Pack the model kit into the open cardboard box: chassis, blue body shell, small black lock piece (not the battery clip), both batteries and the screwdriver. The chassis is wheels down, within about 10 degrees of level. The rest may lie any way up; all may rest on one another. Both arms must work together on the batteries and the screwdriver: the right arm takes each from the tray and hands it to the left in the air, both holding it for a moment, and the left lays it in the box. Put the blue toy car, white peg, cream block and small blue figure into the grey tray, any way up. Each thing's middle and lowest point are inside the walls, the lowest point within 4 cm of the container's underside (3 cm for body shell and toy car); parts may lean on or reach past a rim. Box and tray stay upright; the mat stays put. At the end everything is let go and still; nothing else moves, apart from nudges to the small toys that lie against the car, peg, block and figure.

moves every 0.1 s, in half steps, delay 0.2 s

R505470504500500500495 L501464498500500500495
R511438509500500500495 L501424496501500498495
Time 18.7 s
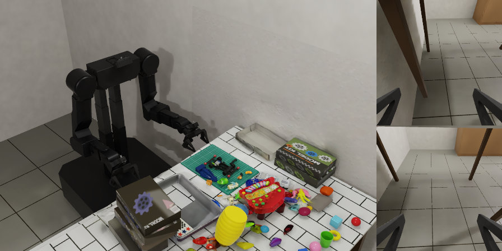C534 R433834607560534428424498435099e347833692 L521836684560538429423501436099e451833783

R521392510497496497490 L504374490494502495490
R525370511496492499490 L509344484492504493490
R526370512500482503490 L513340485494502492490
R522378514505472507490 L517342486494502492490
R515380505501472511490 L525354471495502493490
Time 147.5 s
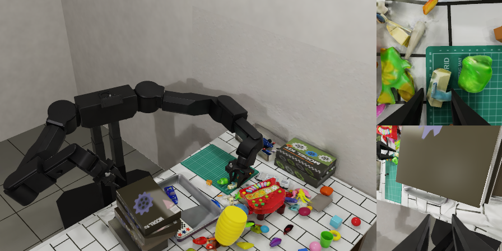C534 R436770541567574508444557441029e336760533 L551805575472593475433500574033e544745652

L499500502500500500490
L502500501500500500490
L501500503500500500490
L502500501500498500495
L502500501500500500495
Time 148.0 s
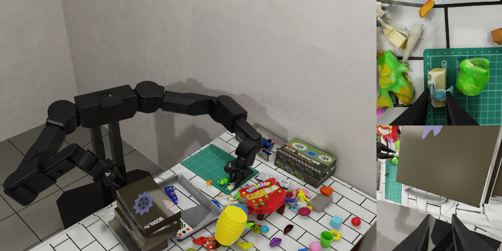C534 R436770541567574508444557441029e336760533 L551805575471593475433499575022e544745652

L500482500500500500495
L502462501500500500505
L502442501
L505424498
L508450502
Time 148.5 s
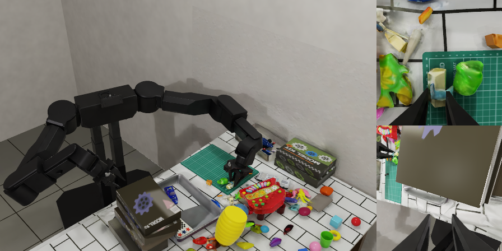C534 R436770541567574508444557441029e336760533 L549802574470592476434498575022e544743652

L509482504
L507500508
L505500507
L506500505
L505500507
L504500504
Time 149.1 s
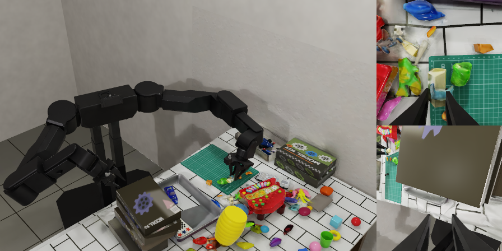C534 R436770541567574508444557441029e336760533 L549794573470592474434500575022e543738652

L504500504
hold
hold
hold
L482488478
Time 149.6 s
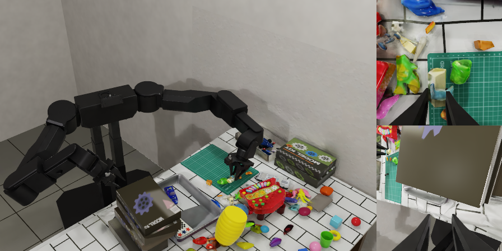C534 R436770541567574508444557441029e336760533 L550794574471592475434499575022e543738652

L463478457
L442478442
L433488433498506499500
L431496437499508502500
L433494440499508502500
L439494439
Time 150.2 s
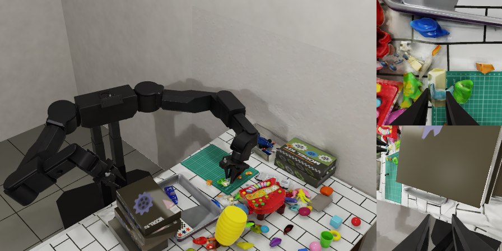C534 R436770541567574508444557441029e336760532 L543792566472593475432499573022e543736647

L438494440
L436496440
L436496440
L437496442
L435496441e484512447
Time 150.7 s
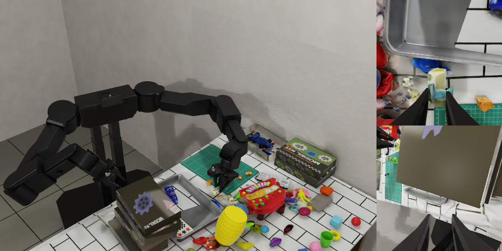C534 R436770541567574508444557441029e336760532 L531792552472593475432499573022e540736637

L436496440e480512446
L435496437
L444522446
L458536455
L469542464
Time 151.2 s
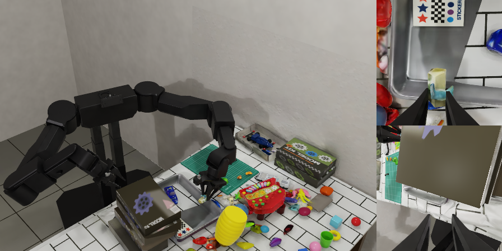C534 R436770541567574508444557441029e336760532 L517791539472593475434501575022e536737625

L474532472
L482528478
L489528486
L495532493
L495528493
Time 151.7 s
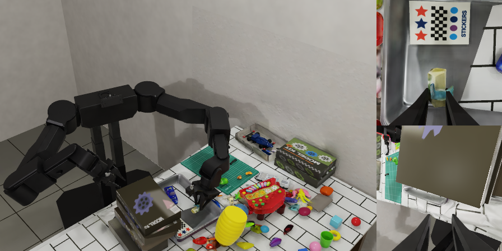C534 R436770541567574508444557441029e336760532 L511797533472593475435501576022e533740618

L493522492
L491520491
L491520491
L491522491
L491516491
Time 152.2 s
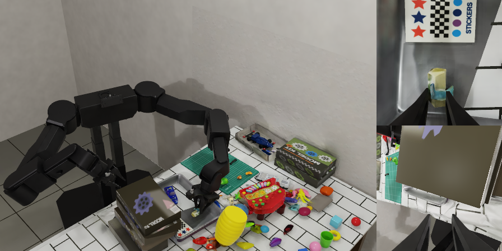C534 R436770541567574508444557441029e336760532 L511802533472593476434500575022e533742618

L492510494
L493506492
L493506492499498502515
L493506492499498502515
L491506496500500504511
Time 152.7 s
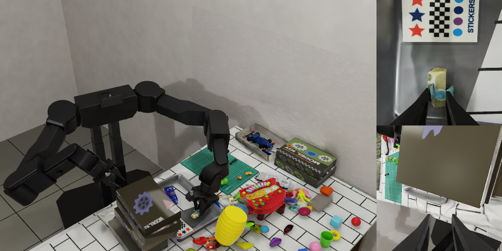C534 R436770541567574508444557441029e336760532 L511804533473593476434500575023e532744617

L491506496
L497504496
hold
hold
hold
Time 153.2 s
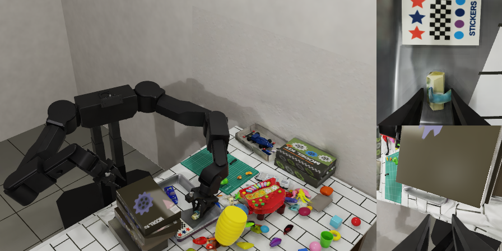C534 R436770541567574508444557441029e336760532 L510805532472593475434500575035e532744617

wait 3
L500468500
L500436500
L521412517496508489500
L537390529492516485500
L549418549492516485495
L557458557494510486495
L551476563497510487490
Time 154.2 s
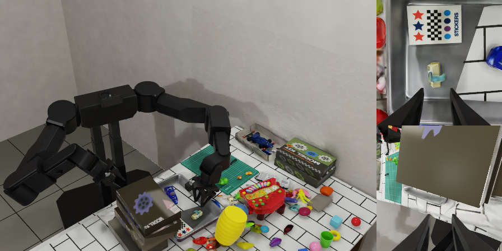C534 R436770541567574508444557441029e336760533 L513790536473593477439502579035e534738620

L546478561497512487494
L547474559497512487500
L548468557495512487500
L552468557495510487500
L550470558495510488500
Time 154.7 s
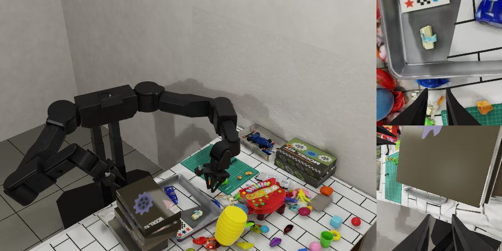C534 R436770541567574508444557441029e336760533 L525786550479595478447508585024e539734632

L549470555495510488500
L544496537495510488500
L537520516495510488500
L522534506497508496500
L518532509
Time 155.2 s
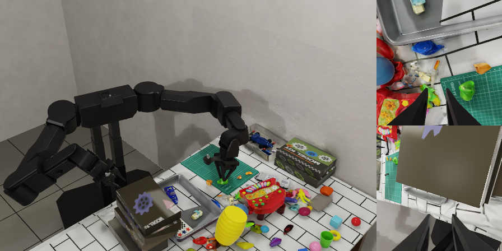C534 R436770541567574508444557441029e336760533 L537783561487596476458516589024e541734643

L511518496
L505514489
L501524489e498504490
L500522491e498498490
L503514495
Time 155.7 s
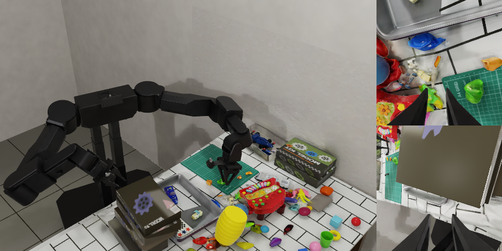C534 R436770541567574508444557441029e336760532 L540790561487596475459517590024e542740643

L505514494
L502512492
L501516494
L502512496
L501504498e499490497
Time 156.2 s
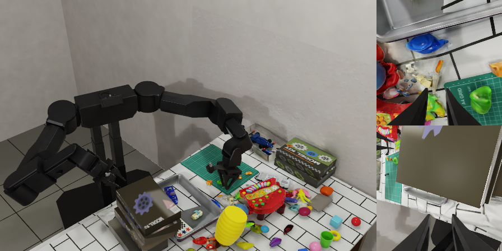C534 R436770541567574508444557441029e336760532 L540794559487596476459517590024e542741641

Le500488500
L507500504503500495500
L505490498
L504490500
L503492499
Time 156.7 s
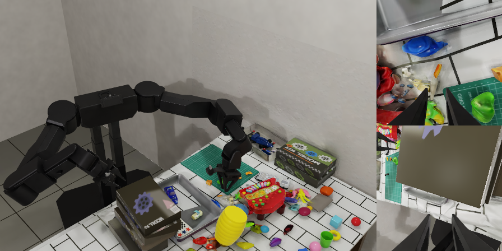C534 R436770541567574508444557441029e336760532 L539796559485596477459516590024e541741640

hold
hold
hold
hold
hold
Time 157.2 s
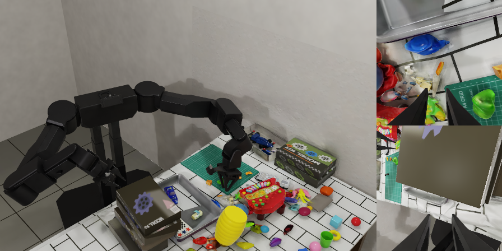C534 R436770541567574508444557441029e336760532 L540795559487596476459516590024e541741640

L499526493
L498552486
L484556483
L482554487
L491532491
L496522494e498498495
L497518496e498490495
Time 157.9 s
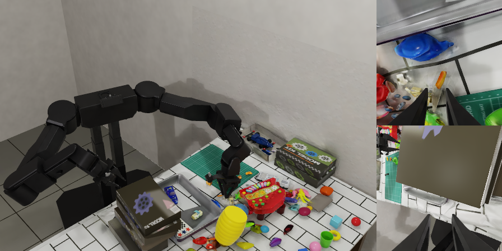C534 R436770541567574508444557441029e336760532 L540804557489597477461517590024e541746638

L502514505
L501506503502500501495
L501506503500500500495
L502506501
L499506502
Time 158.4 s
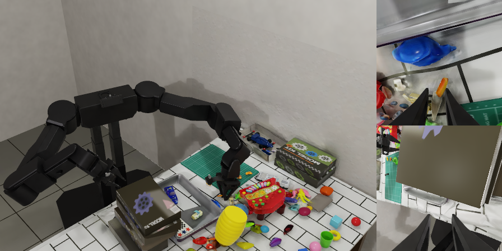C534 R436770541567574508444557441029e336760532 L539806556487596476460517590022e541745637

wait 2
L498500499500500500495
L500502500500500500495
L500502500500500500492
L501502503502500501495
L499502502502500501495
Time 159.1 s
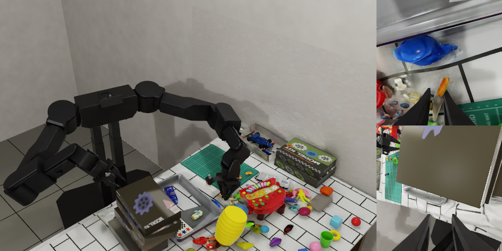C534 R436770541567574508444557441029e336760532 L539806556488596476459518590017e541745637

L500482500500500500505
L500462500
L503442499
L504424496
L508450497e498454499
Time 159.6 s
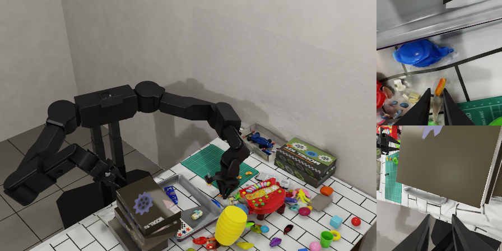C534 R436770541567574508444557441029e336760532 L538803556486596477460516590017e541744637

L511482501e499474502
L512502508
L506498505
L506498505
L506498505
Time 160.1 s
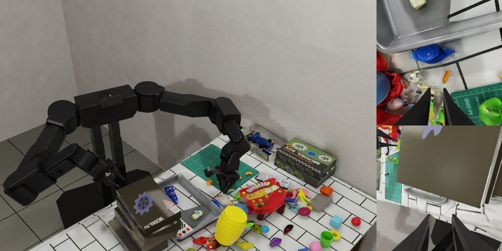C534 R436770541567574508444557441029e336760532 L537795555487596476461517590017e540737636

L505496503
L504496500
L503494499
L503496499
hold
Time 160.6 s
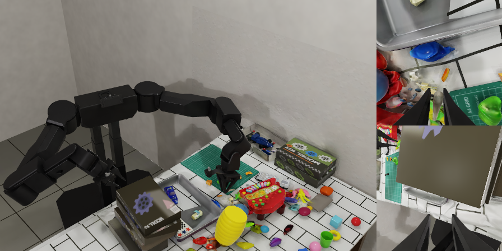C534 R436770541567574508444557441029e336760532 L538795556487596476460517590017e540737636

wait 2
L477486488
L451474478
L451474478
L434488476500508500500
L419500469502508501500
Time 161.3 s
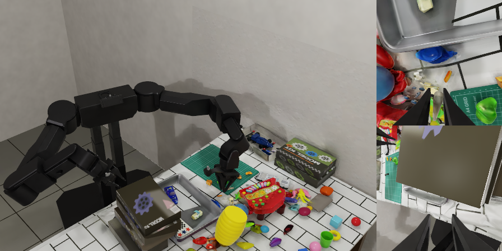C534 R436770541567574508444557441029e336760532 L536792554488596475456517588017e540734636

L405502466503512499500
L423498471501510498500
L426500474501510498500
L422502473500506500500
L409502468500510500500
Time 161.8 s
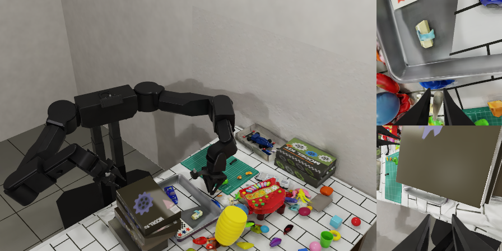C534 R436770541567574508444557441029e336760532 L523791548488596476456517588017e537732630

L420500476500512500500
L427512477500510500500
L428522478
L421530479502508501500
L427532486504510502500
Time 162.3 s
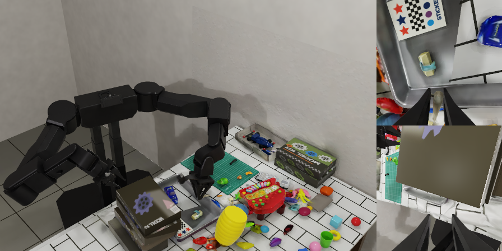C534 R436770541567574508444557441029e336760532 L510791541489596474456518588017e535732624

L448544497505508503500
L468548502504506502500
L476546504504506502500
L473538505504506502500
L474530503
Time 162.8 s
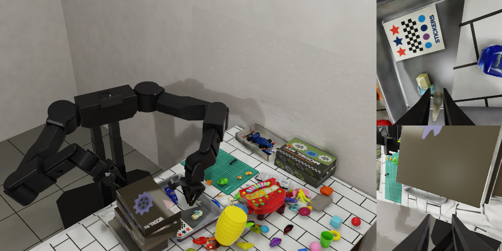C534 R436770541567574508444557441029e336760532 L502796537489596474457519589017e533734619

L472530502504506502500
L472530502504506502500
L472530502504506502500e496530489
L477530502e497530492
L475522501
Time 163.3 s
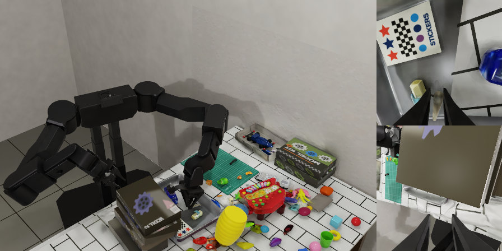C534 R436770541567574508444557441029e336760532 L501800537489596475458518589017e532736618

L479508498
L479502497498504504514
L479504497499504502513
L481504497499504502509
L481506497
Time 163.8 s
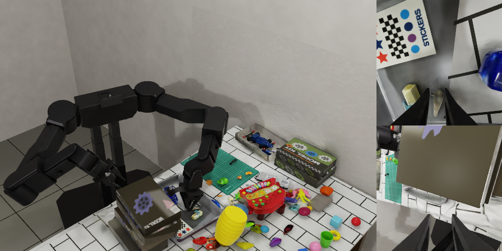C534 R436770541567574508444557441029e336760532 L501803538489597477458517589024e532739617

L485506499
L488506501
L493502501
L493500501
L496500500
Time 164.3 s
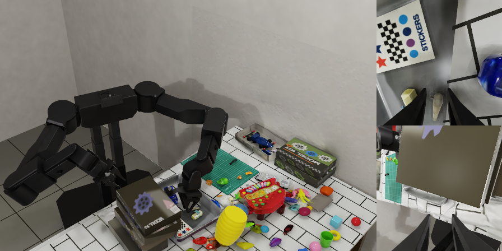C534 R436770541567574508444557441029e336760532 L499804537488596477459517590028e532740617

hold
hold
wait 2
L500464500
L502426501501498503500
L536404509497496510500
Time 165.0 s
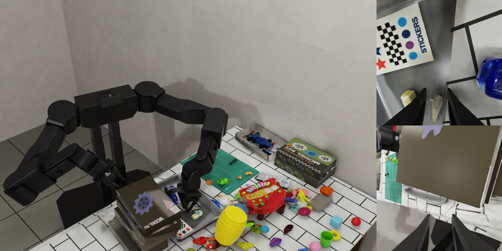C534 R436770541567574508444557441029e336760532 L498804538487597477459516590028e532740617

L578398514496492512500
L607438522500484513540
L618466518500482509540
L602480519500484509540
L574480512499488506529e511500523
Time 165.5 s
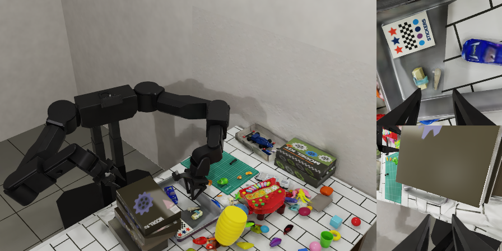C534 R436770541567574508444557441029e336760533 L506788542477595480459509591052e534733622

L575478515499488506517
L579476517498488513506
L596480523501484512500
L584486519501484507500
L577506516503484508500
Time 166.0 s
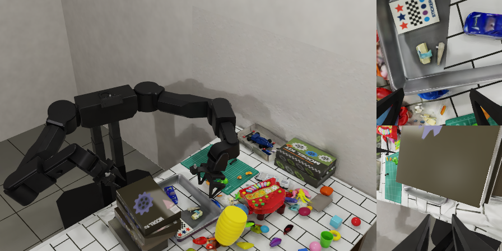C534 R436770541567574508444557441029e336760533 L519785546469593480457505590090e536733626

L569518514502488510500
L570526512503486508500
L538538505504488506500
L509530491501492503500
L494522490
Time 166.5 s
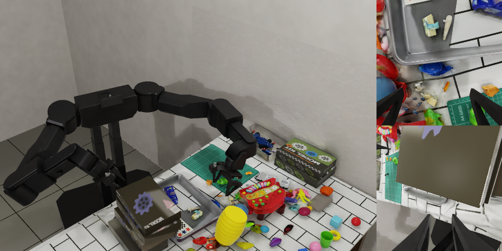C534 R436770541567574508444557441029e336760533 L533787550464591479451501587090e537734627

L495516491
L497514496
L497514496
L496512496
L494512495
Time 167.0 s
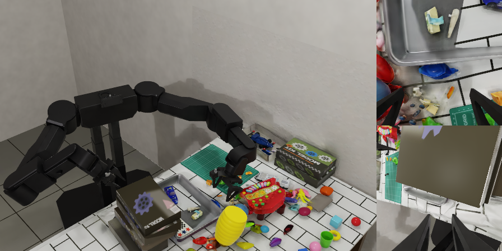C534 R436770541567574508444557441029e336760533 L534793549464591478448500586090e537740626

L494512495
L495506497
hold
hold
hold
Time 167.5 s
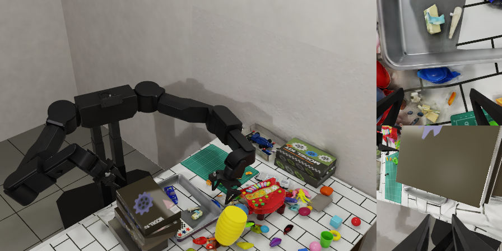C534 R436770541567574508444557441029e336760533 L533796548463591478448499586090e537742625

hold
L487524494
L475550488
L465556489
L470544489
L487518491
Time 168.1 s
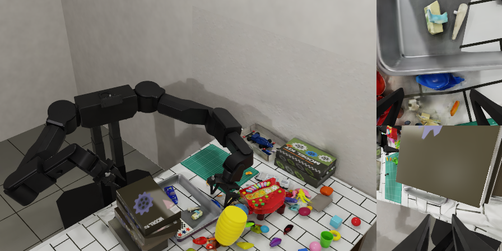C534 R436770541567574508444557441029e336760533 L532800547465591477447500585090e537745626

L496512496
L502510501
L497506501
L500506500500500500495
L499506502502500501495
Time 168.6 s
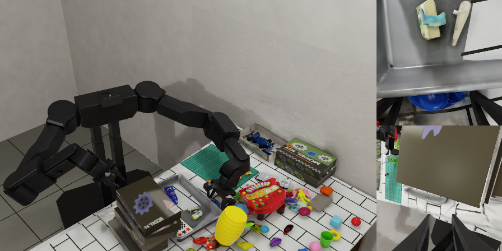C534 R436770541567574508444557441029e336760533 L528806546464590478448500585090e536750625

L499506502502500501490
L499506502502500501490
L500506500500500500490
L500504500500500500490
L502506501503500499490e499492497
